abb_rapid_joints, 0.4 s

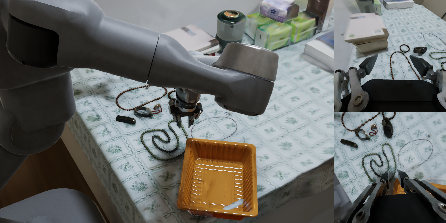R joints 13 53 -82 100 75 -41 8, 408 -19 90, 15 30 -94, 93 -38 2, 27. L joints 90 -64 -43 -106 -16 21 22, 422 335 123, 79 -21 -57, -26 -97 0, 88. Camera -126 -854 957, 38 67 -63, 87 -49 0
T_ROB_R: MoveAbsJ [12.7,53.2,-82.5,100.2,74.5,-40.7,7.8], vmax, fine, tool0;
T_ROB_R: g_MoveTo 27.2;
T_ROB_L: MoveAbsJ [90.0,-64.0,-43.5,-106.3,-16.0,21.1,22.3], vmax, fine, tool0;
T_ROB_L: g_MoveTo 88.2;

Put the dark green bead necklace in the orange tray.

T_ROB_R: MoveAbsJ [15.3,65.9,-89.5,88.3,73.9,-39.1,-0.5], vmax, fine, tool0;
T_ROB_R: g_MoveTo 26.3;
